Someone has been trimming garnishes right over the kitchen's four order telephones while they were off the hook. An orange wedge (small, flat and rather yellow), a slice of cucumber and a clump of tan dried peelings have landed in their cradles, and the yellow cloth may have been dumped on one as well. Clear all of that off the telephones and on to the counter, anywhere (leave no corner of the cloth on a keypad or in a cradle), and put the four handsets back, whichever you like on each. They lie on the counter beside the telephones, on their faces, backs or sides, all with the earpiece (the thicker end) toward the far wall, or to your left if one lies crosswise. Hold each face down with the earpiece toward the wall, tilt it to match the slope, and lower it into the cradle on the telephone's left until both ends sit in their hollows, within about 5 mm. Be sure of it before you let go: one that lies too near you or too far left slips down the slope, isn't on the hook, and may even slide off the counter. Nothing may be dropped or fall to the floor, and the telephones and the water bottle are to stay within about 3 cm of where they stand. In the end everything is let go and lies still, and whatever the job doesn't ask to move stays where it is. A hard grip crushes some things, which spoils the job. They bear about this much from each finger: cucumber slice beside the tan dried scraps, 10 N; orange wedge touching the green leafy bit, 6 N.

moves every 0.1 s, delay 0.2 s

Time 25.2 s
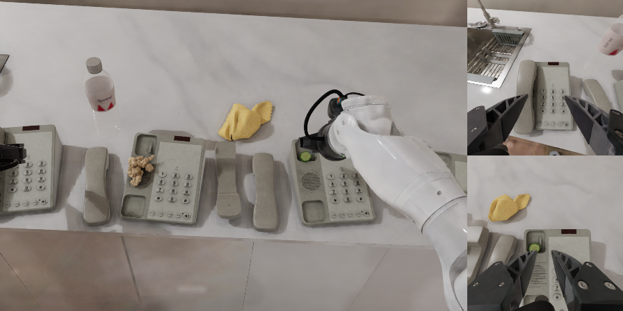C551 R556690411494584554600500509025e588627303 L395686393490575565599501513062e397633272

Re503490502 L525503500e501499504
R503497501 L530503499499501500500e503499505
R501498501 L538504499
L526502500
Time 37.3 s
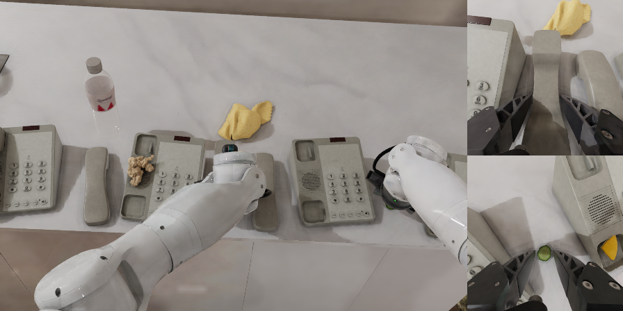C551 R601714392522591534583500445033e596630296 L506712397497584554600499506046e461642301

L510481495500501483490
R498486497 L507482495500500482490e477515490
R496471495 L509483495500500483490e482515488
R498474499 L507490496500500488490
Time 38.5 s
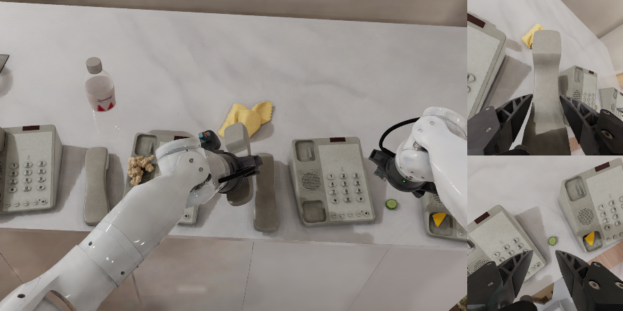C551 R593691389512592536585509449038e606624289 L515694393542571556585447504046e442652293

R483484500503495509500 L503490497500500490490
R483485500503495509500 L503490497500500490490
R475480500504493512500 L508484496500500484490
R483484501504495509500 L503490498500500489490
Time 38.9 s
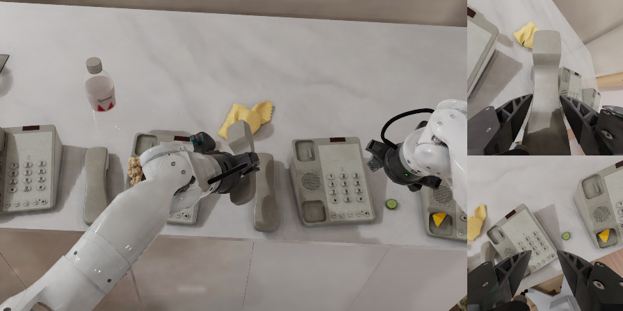C551 R584684388496591541587524457043e609622286 L518689392554562556574433503046e439654289

R484484501504496509507 L503490497500500489490
R476481499504494512507 L507484495500500484490e501510488
R483484500503495509500 L504490497500500489490e502509490
R483485500503495509500 L505490496500500489490
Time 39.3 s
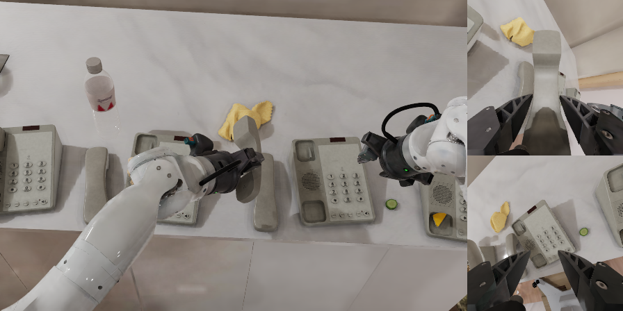C551 R575677388478587544585539466048e611621284 L521684390566550556559420502045e438657286

R475480500504493512500 L507485495500500485490
R483484500503496508500 L504490497499500489490
R483484500503496509507 L504490497500500489490
R475480500505493513507 L507484496500500484490
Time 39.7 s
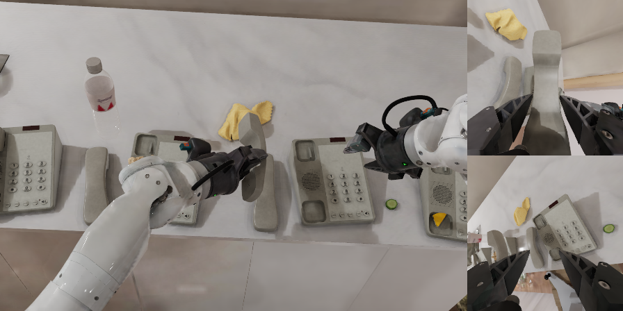C551 R566670388461581545581553475050e612621282 L523679389574537556544410502045e438660282

R483485500503495509500 L504491496499500489490
R484486500503496508500 L504491497500500489490
R476479501504494512500 L506485496500500485490
R481485500503495509500 L505491496499500489490
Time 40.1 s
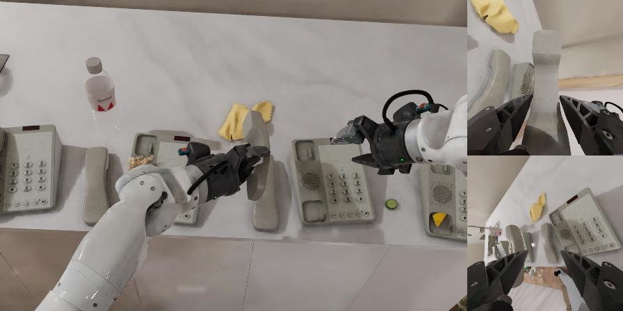C551 R558663387447572545574565483056e613621282 L525674387579523557528404501045e439662280

R481486501503495510507 L504490496499500489490
R475481500504493513507 L506485496500501485490
R482486500503496509500 L504491497500501489490
R481485500503495509500 L504491497499500489490
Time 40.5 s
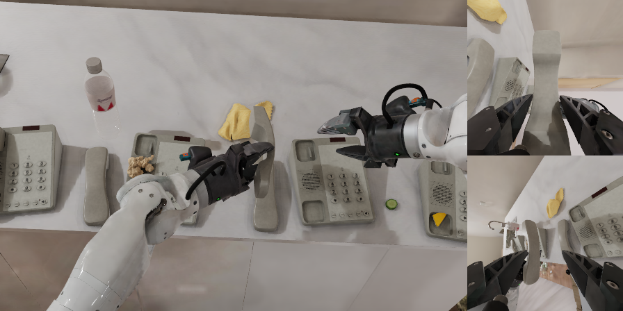C551 R549656387432560543563577492061e612622282 L528668386582508556509400500045e441664278

R476481500504493512500 L505486496500500485490
R481485501503496509500e497498506 L505490496500500489490
R493495501501499503500e501493502 L504491497499500488490
L506483496500500483490
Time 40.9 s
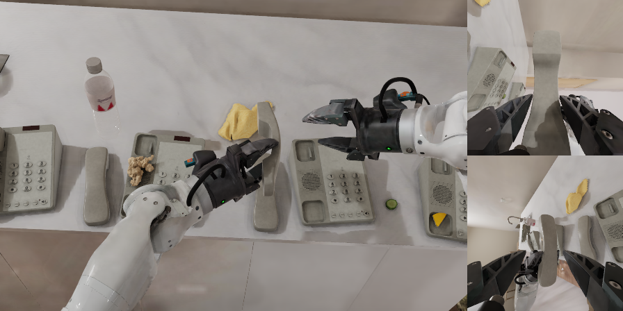C551 R540649386421547539551586500063e610624284 L530663384583492556491400499045e444665276

R501498501 L505492496499501490490
L503493497499501491490
L503489498500500488490e515503496
L505490496500500489490e516503495
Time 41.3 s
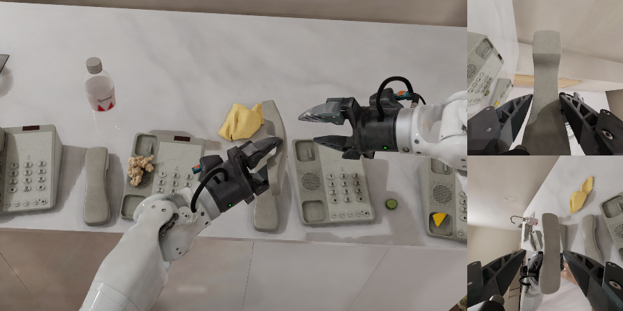C551 R539649386420546539550587501063e610622285 L532659383580478555474403499045e448666275

Re502492501 L502495498499500493490
Re503491501 L500496499499500495490
L501493499500500493490
L503492498500500492490
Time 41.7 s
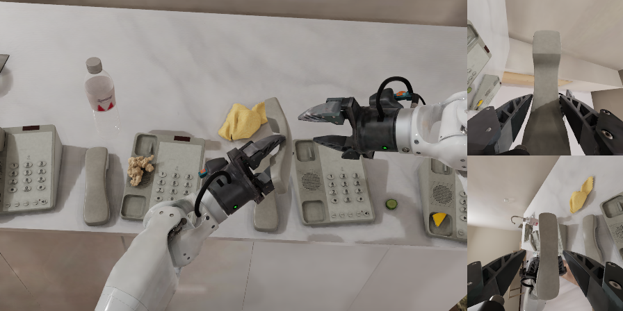C551 R539649386420546539550587501063e611621285 L534655382577468555462407499045e453667274

L503494498500500493490
L502493498500500493490
L502496499499500495490
L501498499
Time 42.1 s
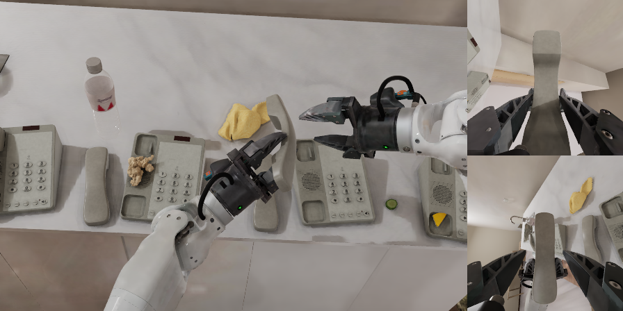C551 R539648386420546539550586501063e611620285 L534652381573460555453412498045e455667274

Re502494501
Re501494501
hold
hold
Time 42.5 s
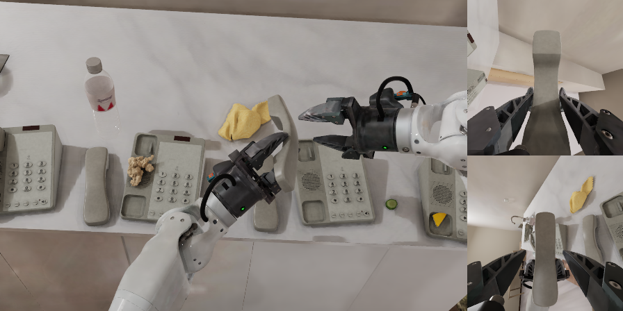C551 R539648386420546539550587501063e611619285 L535652381572458555450413499045e457667274

hold
hold
hold
hold
hold
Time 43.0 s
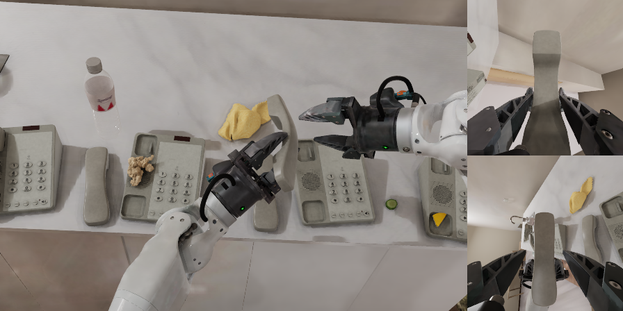C551 R539648386420546539550586501063e611619285 L535652381572458555450413499045e457667274

R489507507499498501500
R478514514497496502500
R478512510497496502500
R482508508
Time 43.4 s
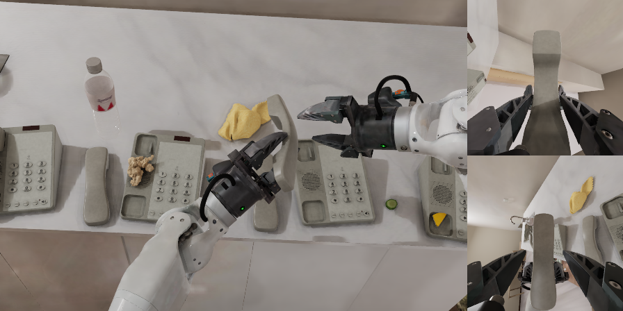C551 R537650388419546537550587501063e609620287 L535652381572458555450413499045e457667274

R484508508
R488506504500499500460
R494502501500499500460e498496504
R499501500500499500460e500495502
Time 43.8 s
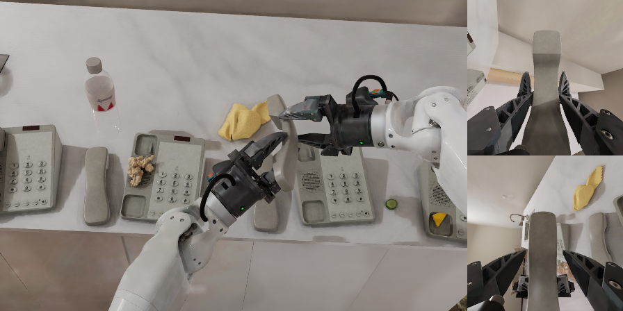C551 R530654392418545535548588501055e604622292 L535652381572458555450413499045e457667274

R500501500500499499460
R500501500500500499460
R500501500500500500460
L500500500501500501518
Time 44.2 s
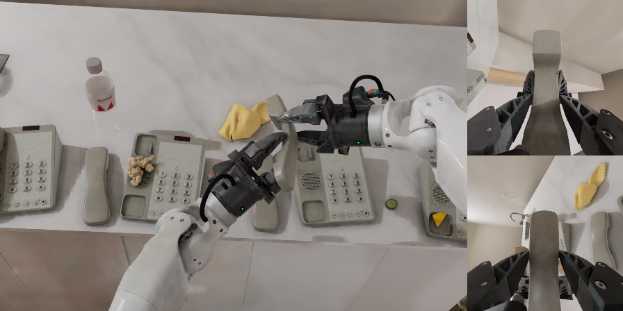C551 R530654392417545534548588501045e603621293 L535652381572458555450414499045e457667274

L501500500501500501518
L500500500500500500514
L500502500
L500502500
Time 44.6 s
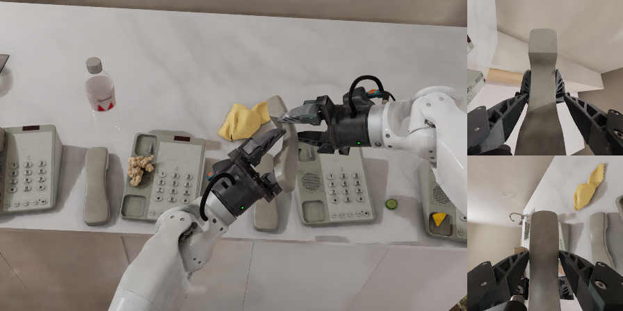C551 R530654392418545534549587501045e603621293 L535651381572457555450414498061e456667274

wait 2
L489508493
L478514485
L480513488
L480511490500500503500
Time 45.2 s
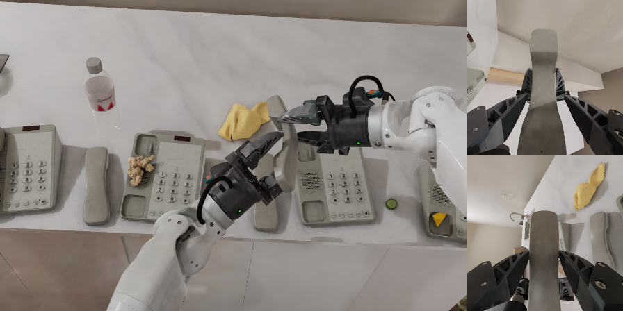C551 R530654392417545534548588501045e603621293 L532653379572457555450413498061e455668272

Re502492501 L474512489500500507500
Re502491501 L475513492500500507500
R508510504502501491490 L481510499500500510500
R512519506505502485490 L482510506500499516500
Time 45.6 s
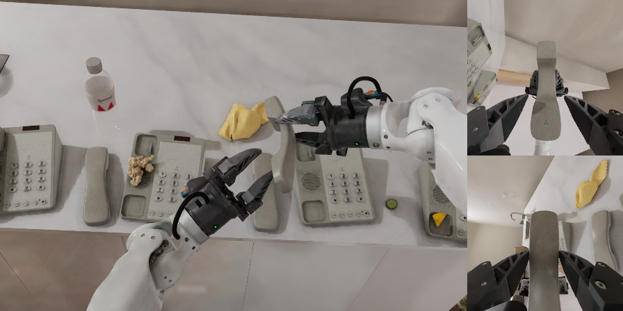C551 R529654391417545533548588501045e604620293 L523659374575463555456410499061e447670266

R512522505506502483490 L477508509501499518500
R512523504505502483490 L478507508501499518500
R512523504505501483490 L479506509501499518500
R511523504506501483490 L479506509500499518500
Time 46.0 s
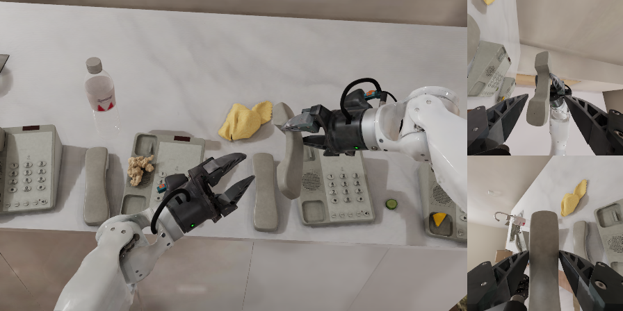C551 R534662394429559540566575505045e604619293 L515664375581482556478402500061e438669265

R511523504506501483490 L479506509500499519505
R511524503505501483490 L479506509501499519505
R511525504505501483490 L479505509501500518500
R509525503505501483490 L479507509501500518500
